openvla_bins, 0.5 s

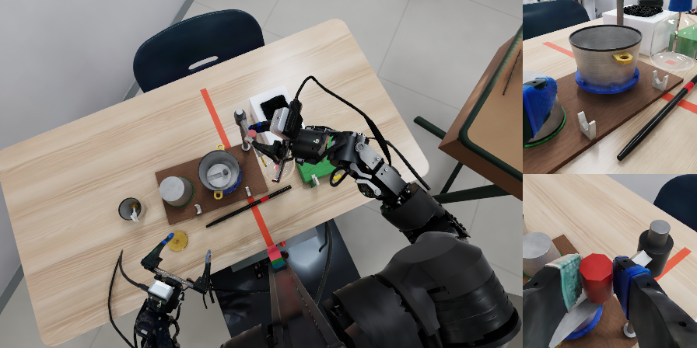R -19 -80 533, -91 -22 35, 29 -94 19, 18. L -171 171 619, 41 -91 11, 91 41 -5, 93. Camera 770, 0 -20 -98

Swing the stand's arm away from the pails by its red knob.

138 120 129 127 128 130 0 128 128 128 128 128 128 255
